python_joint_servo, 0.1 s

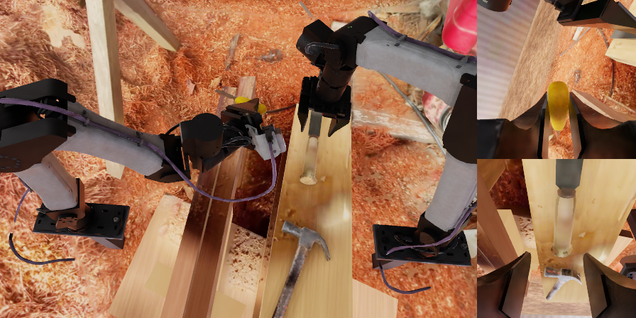R joints 42 111 93 -70 -1 49, 240 -144 109, 0 3 -100, -13 -99 -3, 61. L joints -73 98 42 50 -30 53, 234 3 186, 73 -68 -7, -43 -37 -82, 19. Camera -193 19 781, 44 2 -90, 7 -100 1
right.servo_j([0.734, 1.940, 1.616, -1.222, -0.021, 0.858])
right.gripper.move(0.061)
left.servo_j([-1.278, 1.705, 0.738, 0.880, -0.522, 0.928])
left.gripper.move(0.019)

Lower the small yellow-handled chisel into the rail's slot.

right.servo_j([0.732, 1.957, 1.591, -1.220, -0.009, 0.871])
right.gripper.move(0.062)
left.servo_j([-1.221, 1.650, 0.734, 0.901, -0.689, 0.614])
left.gripper.move(0.000)
